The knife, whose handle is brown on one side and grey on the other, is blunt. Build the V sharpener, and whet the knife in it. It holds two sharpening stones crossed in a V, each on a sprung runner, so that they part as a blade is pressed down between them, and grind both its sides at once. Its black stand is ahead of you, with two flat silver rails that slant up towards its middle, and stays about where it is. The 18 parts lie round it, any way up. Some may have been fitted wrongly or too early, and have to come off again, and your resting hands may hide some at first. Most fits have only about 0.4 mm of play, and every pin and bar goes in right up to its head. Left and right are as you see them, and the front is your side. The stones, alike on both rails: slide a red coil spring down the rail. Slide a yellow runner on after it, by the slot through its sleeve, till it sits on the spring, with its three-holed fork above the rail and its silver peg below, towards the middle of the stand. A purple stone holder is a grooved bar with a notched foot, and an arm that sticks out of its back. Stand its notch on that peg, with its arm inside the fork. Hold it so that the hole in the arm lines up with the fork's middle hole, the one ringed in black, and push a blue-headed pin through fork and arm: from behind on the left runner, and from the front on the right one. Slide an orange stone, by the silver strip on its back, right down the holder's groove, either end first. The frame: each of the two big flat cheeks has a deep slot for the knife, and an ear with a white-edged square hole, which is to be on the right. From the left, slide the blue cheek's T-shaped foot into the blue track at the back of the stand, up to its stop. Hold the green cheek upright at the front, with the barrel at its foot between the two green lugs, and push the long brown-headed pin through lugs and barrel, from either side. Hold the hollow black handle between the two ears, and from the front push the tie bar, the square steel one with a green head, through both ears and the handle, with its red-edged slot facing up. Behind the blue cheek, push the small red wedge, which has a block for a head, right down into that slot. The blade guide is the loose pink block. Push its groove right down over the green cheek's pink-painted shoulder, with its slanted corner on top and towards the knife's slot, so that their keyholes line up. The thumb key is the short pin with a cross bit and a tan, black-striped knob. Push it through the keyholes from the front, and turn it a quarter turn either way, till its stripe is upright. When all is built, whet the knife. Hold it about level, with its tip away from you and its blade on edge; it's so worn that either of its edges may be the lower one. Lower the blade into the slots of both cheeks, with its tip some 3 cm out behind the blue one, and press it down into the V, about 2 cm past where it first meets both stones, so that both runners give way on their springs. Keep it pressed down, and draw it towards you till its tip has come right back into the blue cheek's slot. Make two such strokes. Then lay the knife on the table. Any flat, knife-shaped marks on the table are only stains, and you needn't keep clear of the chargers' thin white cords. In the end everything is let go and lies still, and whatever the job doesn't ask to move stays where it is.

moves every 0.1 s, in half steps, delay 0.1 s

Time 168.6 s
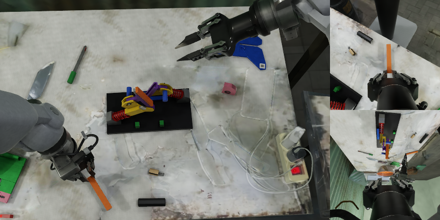C569 R506671349415551492510502401030e614608280 L450740294519596478415505447015e412582286

L547424547519542475490e448476449
L554424552521544471490
L555426556523544471490
L553430558525544472490
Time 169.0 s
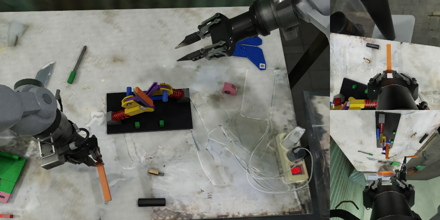C569 R506671349415551492510502401030e614608280 L459726302530594482406526478016e404578277

L557432558527544472490
L557434558527544472490
L559434559529544474490
L557438558531542475490
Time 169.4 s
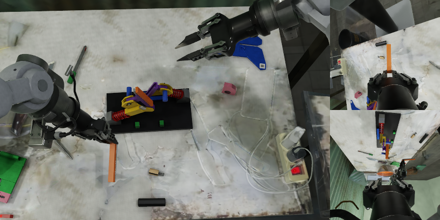C569 R506671349415551492510502401030e614608280 L470712313543590488412544516016e395581272

L559440557535542473490
L558442554535542473490e503502507
L560444555537540476490e520490514
L551448557540540480490
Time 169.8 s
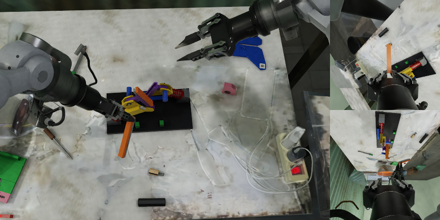C569 R506671349415551492510502401030e614608280 L483700325556582494432550554016e391586272

L553450556542540479490
L555454556542538479490
L553456556544538479490
L551460555548538480490
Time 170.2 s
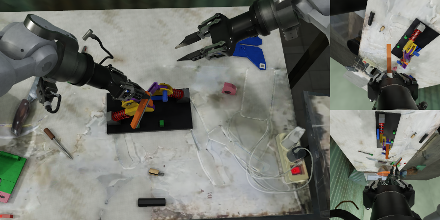C569 R506671349415551492510502401030e614608280 L493690336568574501459537584016e393588276

L546470550545532483490
L541478544541528485490
L531488534535524488490
L520496528530518491490
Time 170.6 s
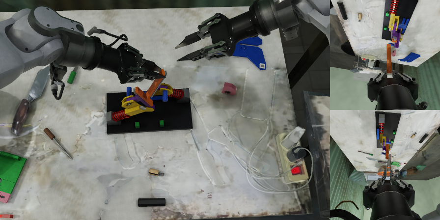C569 R506671349415551492510502401030e614608280 L502684346577563506484510598016e394592280

L511502516519512493490
L509504510511508496490
L503504505506504499490
hold
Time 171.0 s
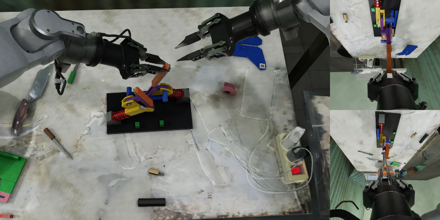C569 R506671349415551492510502401030e614608280 L504684349580559508492497600016e395595282

hold
L503500496
L503500496
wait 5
L500502500
L500506500498502498490
L500506500
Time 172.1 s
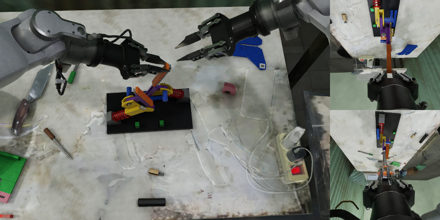C569 R506671349415551492510502401030e614608280 L504684349581559508493496600016e395595282

L498506502
L500502500
L500504500
hold
L498504500
hold
L498504502
L498504502
L498506502
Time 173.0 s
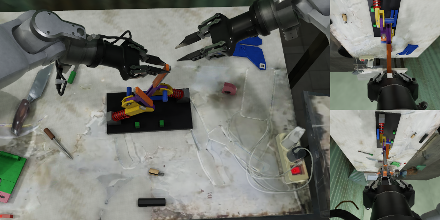C569 R506671349415551492510502401030e614608280 L504685349581558507493497600016e395596283

L498506502
L498508500
L496510499
L494512499
L494510499
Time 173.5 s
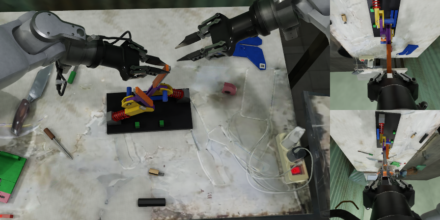C569 R506671349415551492510502401030e614608280 L504686349581558507493497600016e395596283

L494510501
L494510501
L494510501
L494510499
L494510499
L494510499
L494510499
L494510499
L494508499
L494508499
L496508499
L496508499
L498504500
L500500500
L500498500
L502494498500500500490
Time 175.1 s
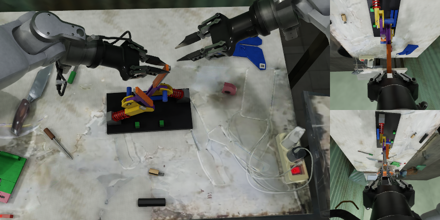C569 R506671349415551492510502401030e614608280 L504686349581558507493497600016e395597283

L504494499
L504496499
L502496498
L502496498
L502496498
L502496498
L502496498
L502496500
L502496502
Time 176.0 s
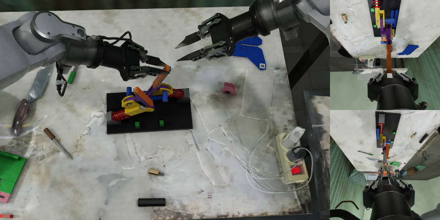C569 R506671349415551492510502401030e614608280 L504686349581558507493497600016e395596283

L502496502
L502496502
L502496502
L502496502
L500496502500502500490
L498494500500504502490
L500496502
hold
L502502500
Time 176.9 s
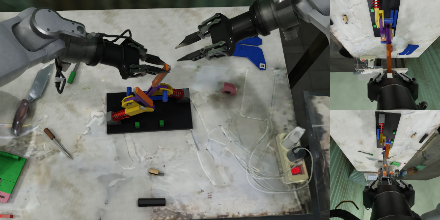C569 R506671349415551492510502401030e614608280 L504685349581559506494497600016e396596283

hold
L500502498
L498504498
L498504498
L498504500
L498506500
L498506500
L498506500
L498508500
L496510499
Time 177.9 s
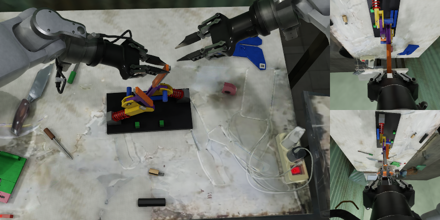C569 R506671349415551492510502401030e614608280 L504686349581559506495497600016e396596284

L496510501
L494510501
L494510499
L494510499
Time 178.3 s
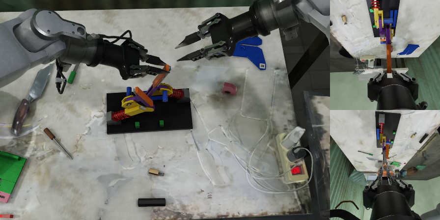C569 R506671349415551492510502401030e614608280 L504686349581558506495497600016e396596284

L494510499
L494510499
L494510499
L494510499
L496508499
L496508499
L496508499
L496508499
L496508499
L496508499
L498502500
L502494500500500500490
L502494500
L502496500
L502496500
L502496500
L502496500
L502496500
L502496500
L502496500
L502496500
L502496500
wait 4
L500496500498502500490
L500494500496504501490
